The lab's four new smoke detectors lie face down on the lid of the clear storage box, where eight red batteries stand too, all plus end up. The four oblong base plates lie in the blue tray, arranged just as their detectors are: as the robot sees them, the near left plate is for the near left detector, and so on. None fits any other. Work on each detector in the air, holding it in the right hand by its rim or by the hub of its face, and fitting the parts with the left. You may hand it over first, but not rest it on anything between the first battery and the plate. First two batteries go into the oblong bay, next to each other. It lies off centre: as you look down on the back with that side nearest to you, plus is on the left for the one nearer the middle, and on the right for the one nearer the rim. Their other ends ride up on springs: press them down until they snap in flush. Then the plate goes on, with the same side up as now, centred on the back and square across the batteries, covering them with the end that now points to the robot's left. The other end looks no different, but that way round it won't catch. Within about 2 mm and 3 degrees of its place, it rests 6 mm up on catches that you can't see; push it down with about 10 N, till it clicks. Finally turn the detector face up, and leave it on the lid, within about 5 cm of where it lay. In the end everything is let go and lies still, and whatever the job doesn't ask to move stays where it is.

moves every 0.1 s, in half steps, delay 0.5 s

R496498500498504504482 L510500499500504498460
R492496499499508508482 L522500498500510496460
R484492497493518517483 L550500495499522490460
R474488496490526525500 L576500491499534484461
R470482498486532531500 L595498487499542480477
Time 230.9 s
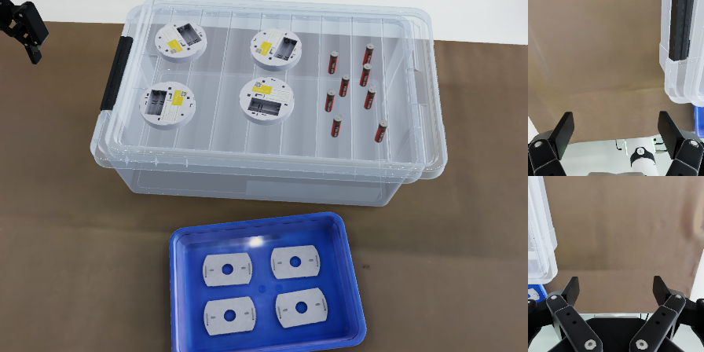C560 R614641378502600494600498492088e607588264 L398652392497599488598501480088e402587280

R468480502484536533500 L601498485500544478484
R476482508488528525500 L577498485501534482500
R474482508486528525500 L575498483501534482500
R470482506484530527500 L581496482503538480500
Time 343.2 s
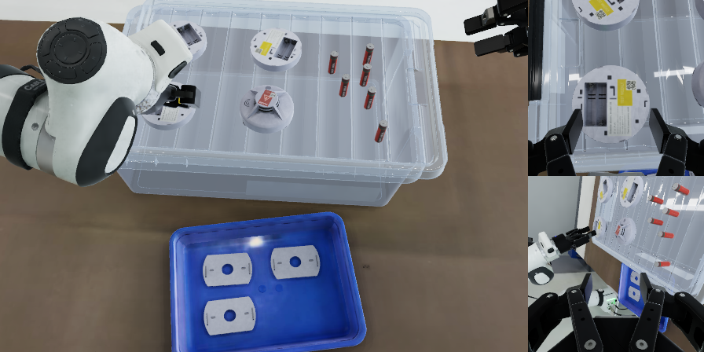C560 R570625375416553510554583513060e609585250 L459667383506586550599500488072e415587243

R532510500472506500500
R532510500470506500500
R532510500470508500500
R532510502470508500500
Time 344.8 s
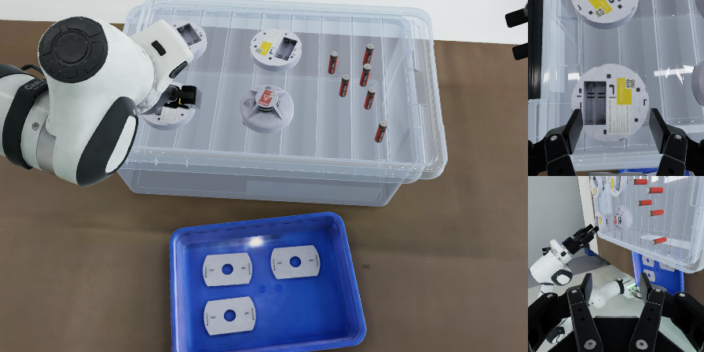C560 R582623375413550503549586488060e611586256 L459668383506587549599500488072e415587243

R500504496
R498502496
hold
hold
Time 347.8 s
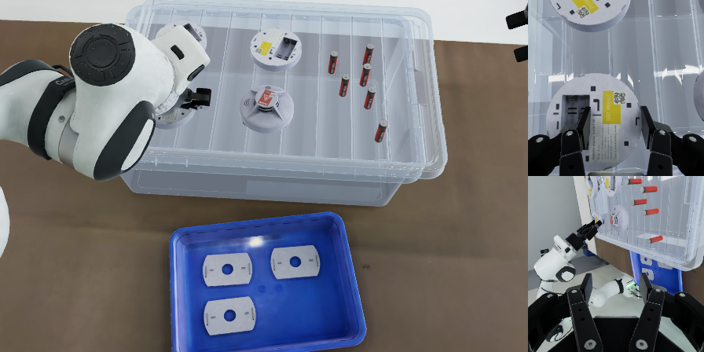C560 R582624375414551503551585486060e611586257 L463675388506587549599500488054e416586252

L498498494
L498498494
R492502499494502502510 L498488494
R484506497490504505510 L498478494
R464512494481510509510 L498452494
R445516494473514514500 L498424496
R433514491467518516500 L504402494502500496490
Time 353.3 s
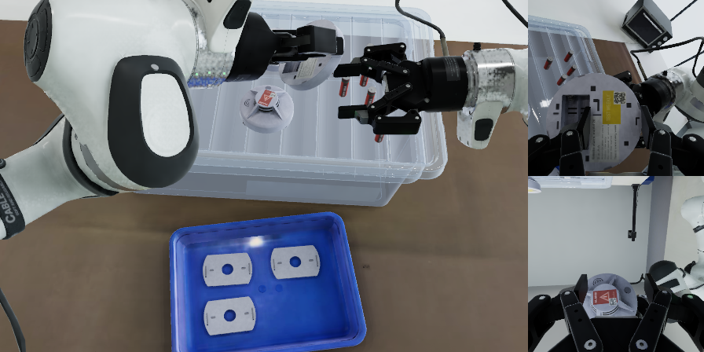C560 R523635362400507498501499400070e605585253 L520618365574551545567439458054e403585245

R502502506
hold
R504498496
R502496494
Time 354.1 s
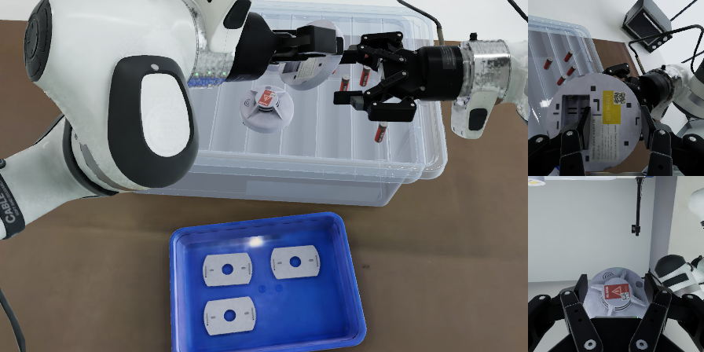C560 R521633366400504500500498400070e604586255 L520618365574551545567439458054e403585245

R502498494
R502498496
R496494496
R492490495
R482482495
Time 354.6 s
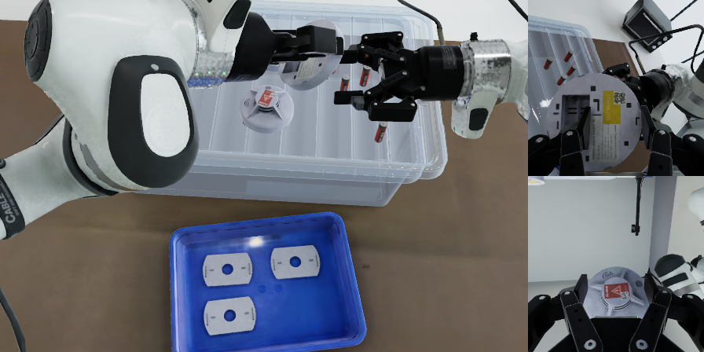C560 R521633366400504500500498400070e604586255 L520618365574551545567439458054e403585245

R476476496
R474474498
R476474500
R480478501
R484482503
R488490503
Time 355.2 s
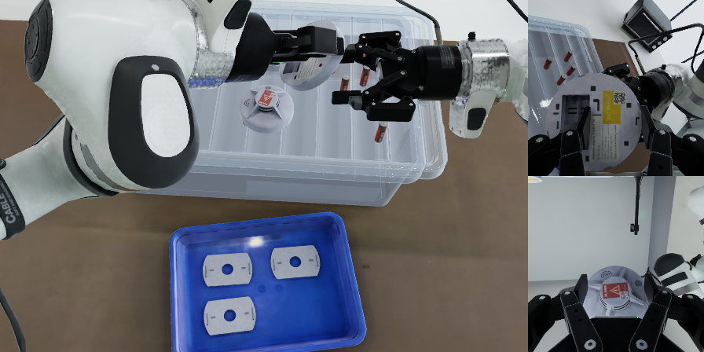C560 R520631365400503499501499400070e604586255 L520618365574551545567439458054e403585245

R490494503
R492498505
R492498505
R494498504498504498460
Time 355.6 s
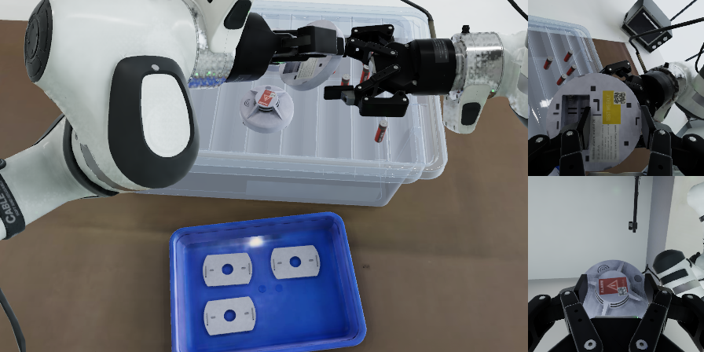C560 R517628365400502498502500400070e604586255 L520618365574551545567439458054e403585245

R494496500498502498460
R498496500498502500460
R500496498500500500460
R500496496500500500460 L504504500
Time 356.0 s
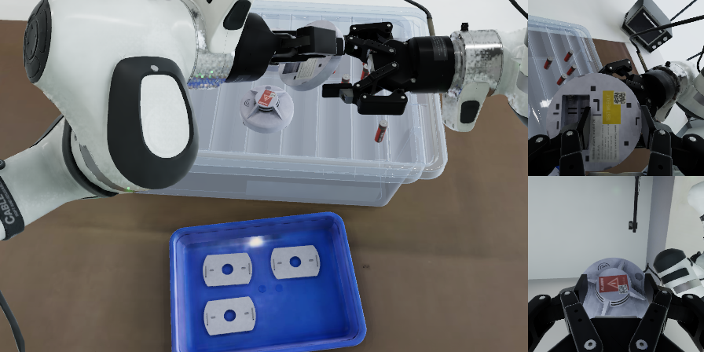C560 R517628365400502498502500400070e604586254 L519618364574551545568439458054e403585245

R500498496500500500460 L504506500
R500498496500500500460 L504506500
R500498496 L504506500
R500498496 L504506500
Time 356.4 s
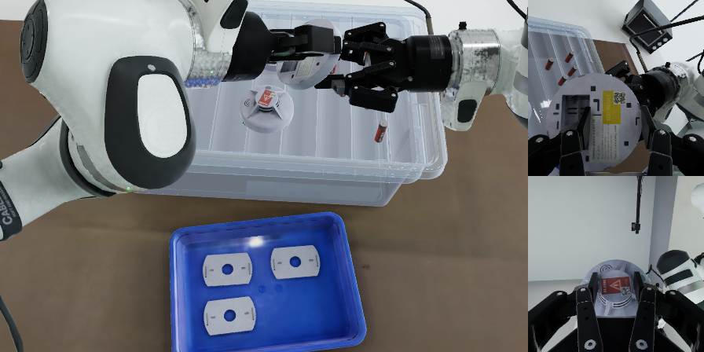C560 R516628366400503500500499400046e604586254 L519618365573551545568439458054e402585244

R500498496 L504506500
R500498496 L504506500
L504506500
L504506500
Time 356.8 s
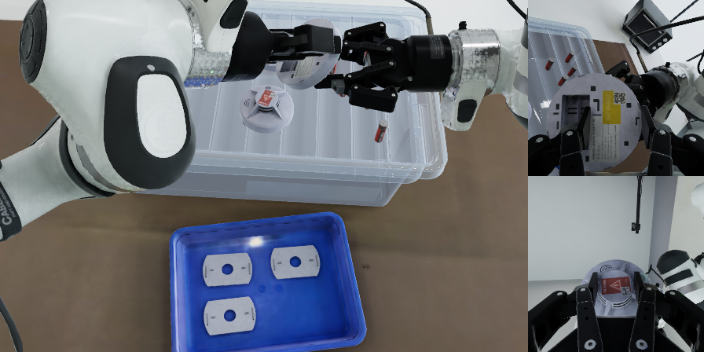C560 R516628366400503500500499400046e604586254 L519618365573551545568439458054e402585244

L504506500
L502504502
L502504502
L502504502
L502504502
L502504502
L502504502
L502504502
L502504502
L502504502
L502504502
L502504502500500500514
L502504502500500500512
L502504502500500500512
L502502502500500500508
R504498502 L498500506
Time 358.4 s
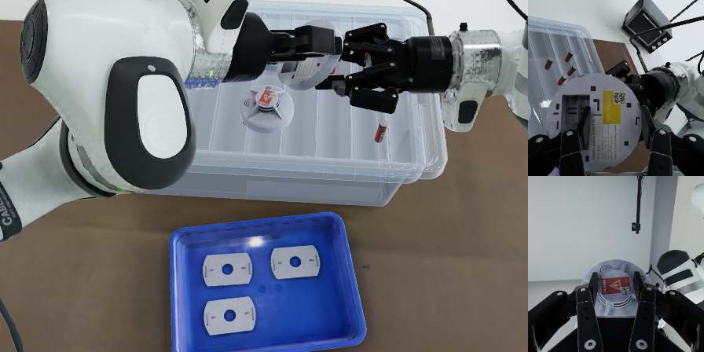C560 R516628365400503500500499400046e604585253 L519618364573551545568439458054e402585244

R506498502 L498500506
R506498502 L498500506
R504498502 L498500506
R504498502 L498500504
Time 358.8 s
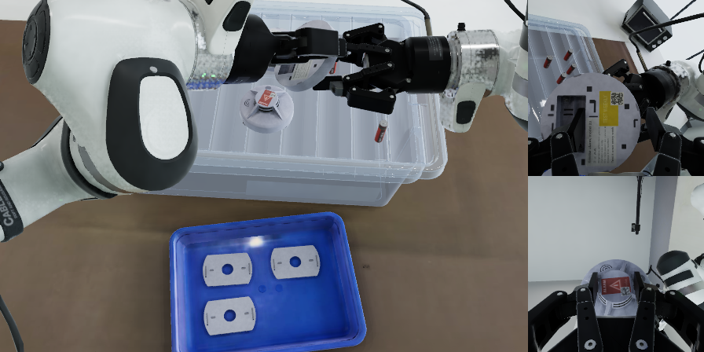C560 R515628365400504500500499400046e604585253 L519618364574551544567439458066e403585244

R504498502 L498500504
R504498502 L498500504
R504498502 L492492505
R504498502 L486486505
R504498502 L468470504502500498500
R504498502 L450454505504502498500
R502500504 L428450501510510493500
R502504506 L411448492517518491500
R506506498498498502490 L393470489525522486500
R509508491496496504490 L379496488529522484500
R509508489496496504490 L393510485523516488500
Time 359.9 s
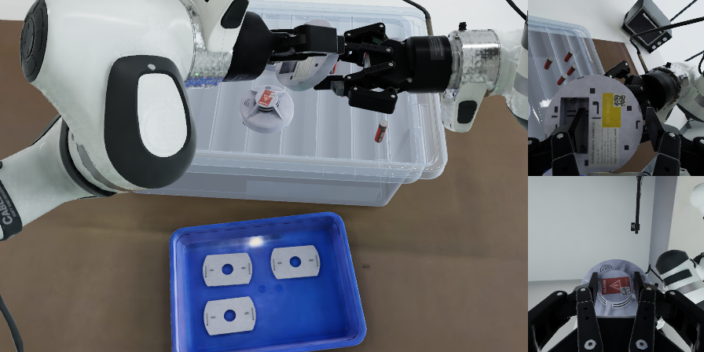C560 R516627365400503499501499400046e604585253 L518617365574551545567439458065e402585244

R510504477493490511490 L400536481521514491500
R512502471491488513490 L416546474521516489500
R510506467489486513490 L429542465523520486500
R507518479491492509490 L449514461519518487500
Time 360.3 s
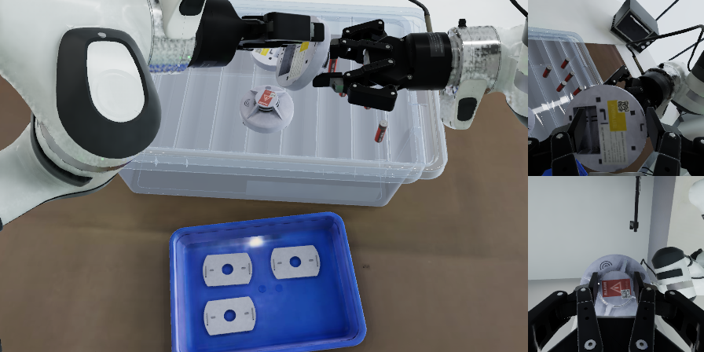C560 R515626364400503498502499400045e604585253 L512614366580544540559438449066e397585244

R506518474489488511490 L455514463521520485500
R506516466487484513490 L461516465527522482500
R506516468487484513490 L466514466527520482500
R506516468485484515490 L496516472529520484470
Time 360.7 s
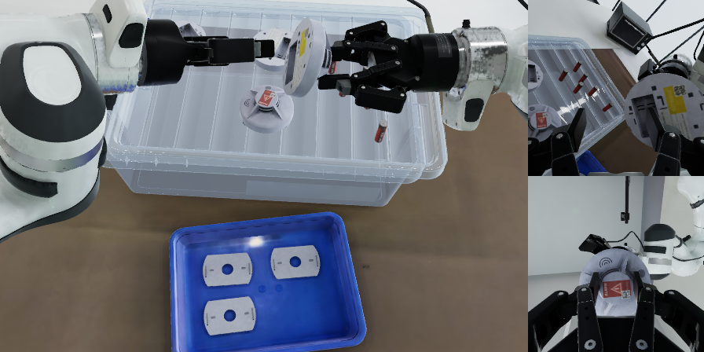C560 R516622360400496491509498400044e604585253 L498624369584537539554441440066e389586244

R506516466483480515490 L531514478531522486470
R504518472485482513490 L545506485527520488471
R504520474485484513490 L564510496528518494488
R504518476485484513490 L575508507526518498500
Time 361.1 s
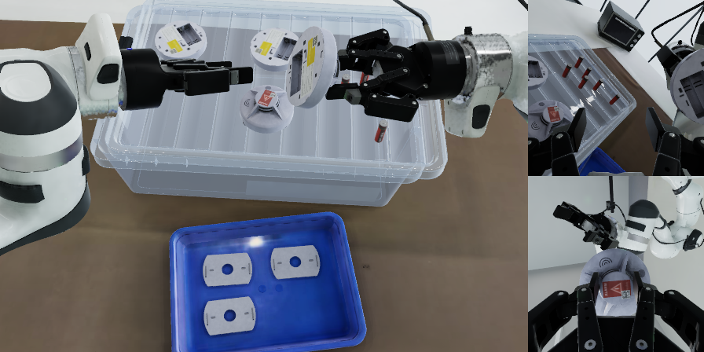C560 R518619353402489483518495402044e605585254 L492634368589530535546444431066e385587246

R504516472483482513490 L585504514528518500500
R501522486487488509490 L567490515522512498500
R499520486487486509490 L571492519522512502500
R501518482487484509490 L577492517522512504500
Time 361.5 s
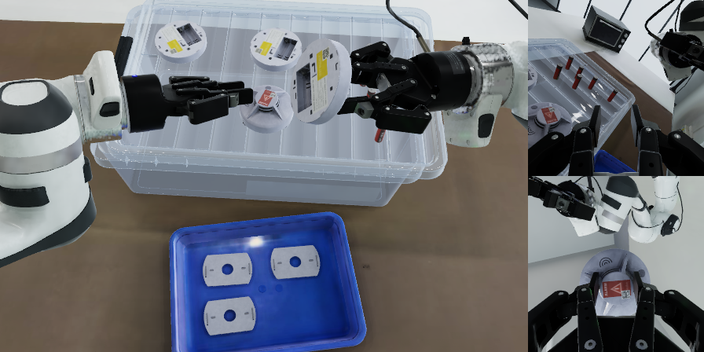C560 R519616345406480472530493405044e605586255 L495641365593522529537451421036e386586249

R500516474485482511490 L587494514525512508500
R497520486487488509490 L569486513520510505500
R497522486486488507490 L573492517519508509500
R495520482485486509490 L576496521519508513500
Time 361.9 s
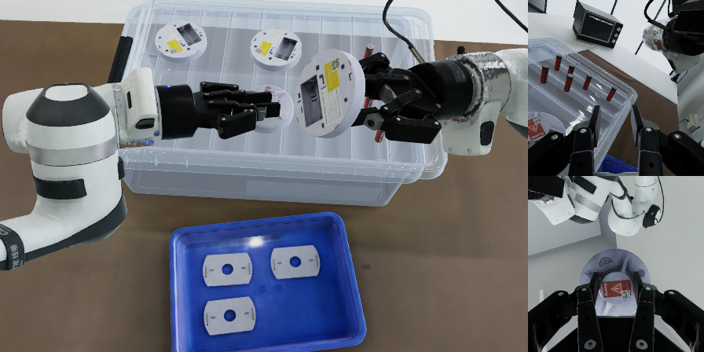C560 R520614339411472464539491408044e605586257 L504648366594522525532460414036e393585257

R494516476485482509490 L586500520521508517500
R491520487486486507490 L569492517517508513500
R487524493488490505490 L571496517517508515500
R484526497488492503490 L571502519517510519500
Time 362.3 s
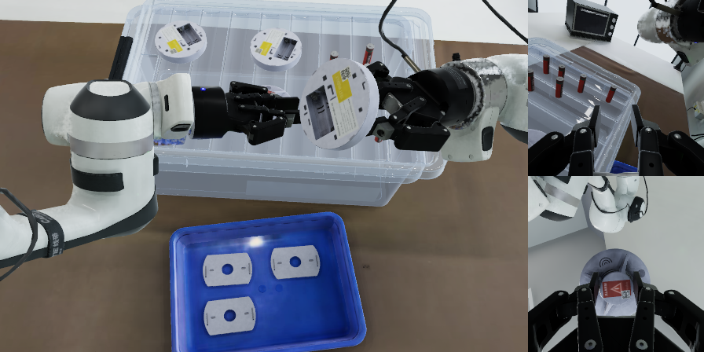C560 R522612333416466457548491413044e604586258 L515653366594526521528469409036e401584263

R484524497490492503490 L575504519517510521500
R482526501490496501490 L575514519518512525500
R482528507490498499490 L567518519516512525500
R483530511492500499490 L556514520513510521500
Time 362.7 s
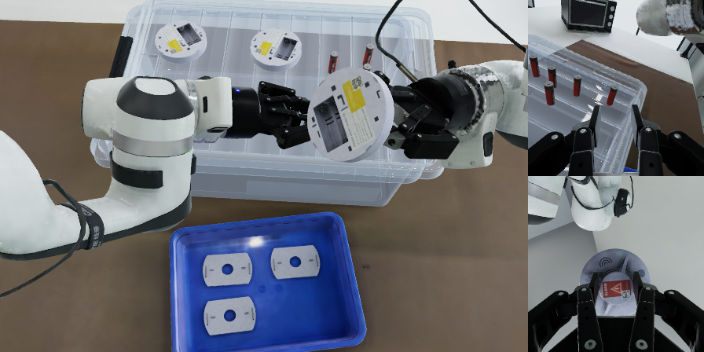C560 R524610329422460452556491418044e604587260 L525658368593532519528476407036e409585269

R483530511492500499490 L539510519511508517500
R483530511492500499490 L529502516509508515500
R483530513492500499490 L521494513509506513500
R483528513492502499490 L517486511507504510500
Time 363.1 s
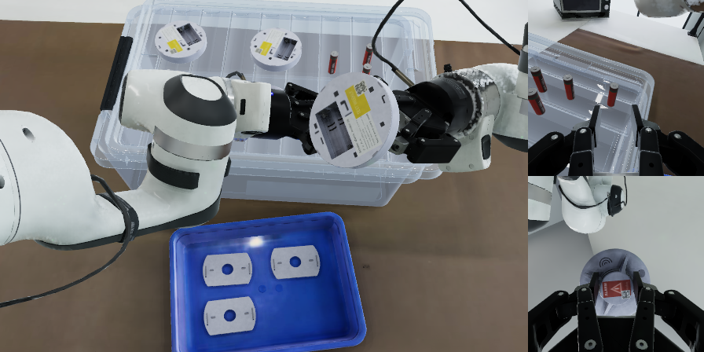C560 R524609327425458449559491420044e604587261 L534665369589542517525486404036e417587274

R487520511 L515480509507504508500
R490512507 L513474507504502506500
R496502502 L513474509504502506500
L513474509504502506500
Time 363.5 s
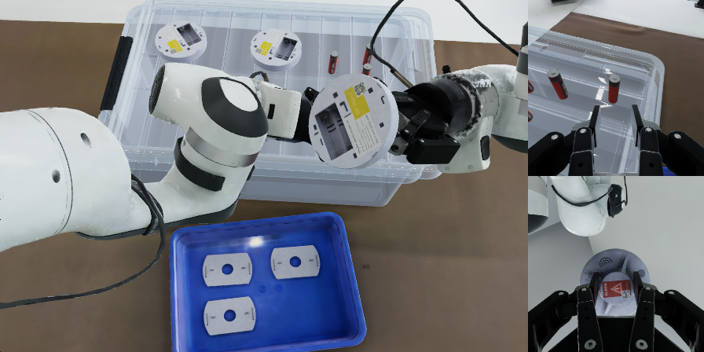C560 R523611327425457449560490421044e603587262 L540674370584553514520494402036e424590278

R500496498 L515476509504502506500
R502496496 L513474509504502504500
R502494496 L513468507
R502494496 L511464507
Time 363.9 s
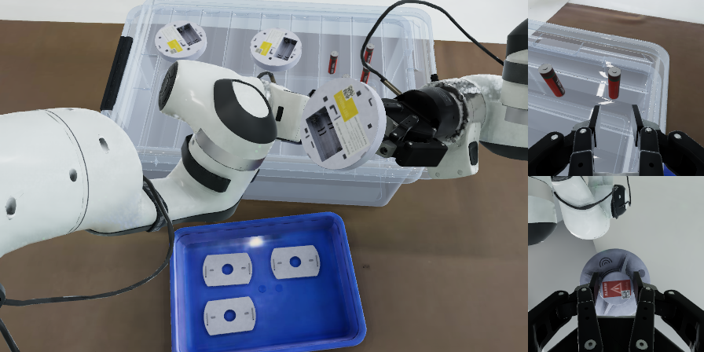C560 R522614328425455451560487421044e603588264 L540677370582556514519497402036e426591280

R502494496 L509460507
R502496496 L509458507
L509458507
L506464506
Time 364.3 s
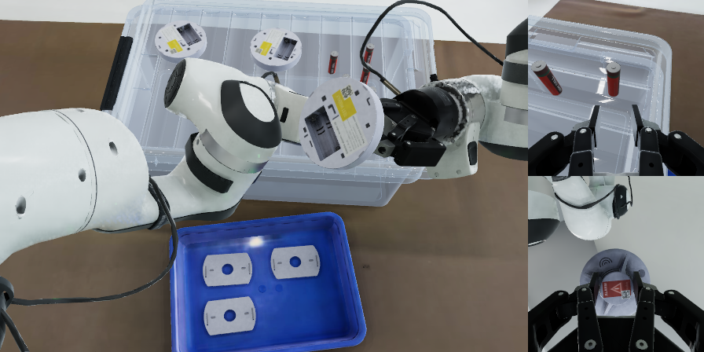C560 R521614328425456451559487421044e603588264 L541679370580559513517498402036e427592280

R500504498 L502474502
R500506498 L498484498
R500504498 L494492496
R500504498 L494494494
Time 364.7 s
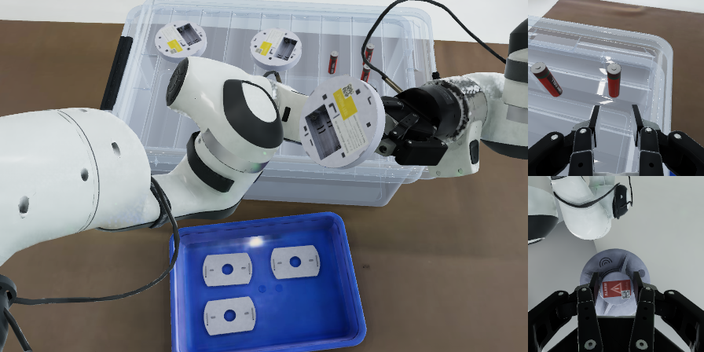C560 R522613328425456451559488420044e603587263 L542679371580559513517499401036e427592280

L494498494
L494500494
L492502495
L492504495
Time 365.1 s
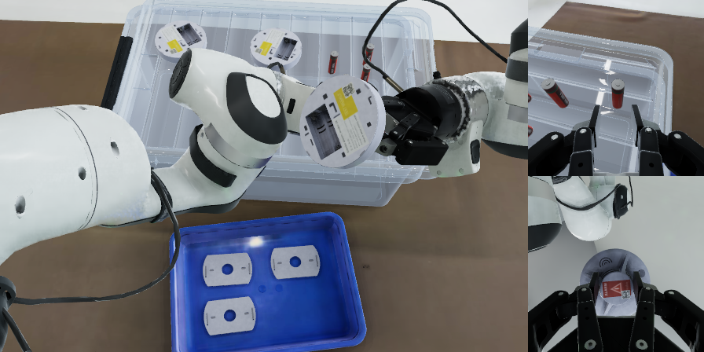C560 R522613328424456451559488420044e603587263 L543675372580558514517500402036e427592280

L494504496
L496502496
hold
hold
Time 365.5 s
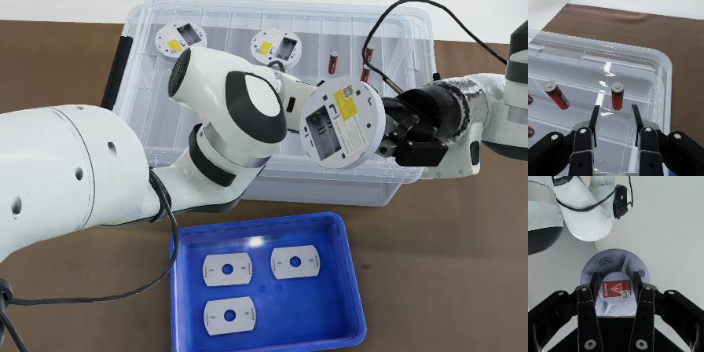C560 R522613328424456451559487420044e603587263 L543674372580558514518500402036e427592280

hold
hold
hold
L498490500
